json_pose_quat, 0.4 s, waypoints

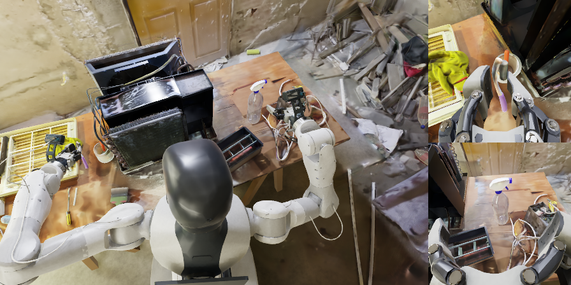R 448 -339 408, 93 27 -25, 28 -96 0, 126. L 371 540 232, 86 -12 -49, -11 -99 5, 20. Camera -185 -46 1226, 49 -2 -87, -4 -100 -1
{"right": {"position": [0.448, -0.339, 0.408], "rotation": [0.085, -0.783, -0.111, -0.606], "gripper": 0.126}, "left": {"position": [0.371, 0.540, 0.232], "rotation": [0.050, 0.862, -0.037, 0.503], "gripper": 0.020}}

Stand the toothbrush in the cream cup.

{"left": {"position": [0.432, 0.523, 0.240], "rotation": [0.064, 0.740, -0.081, 0.664], "gripper": 0.000}}
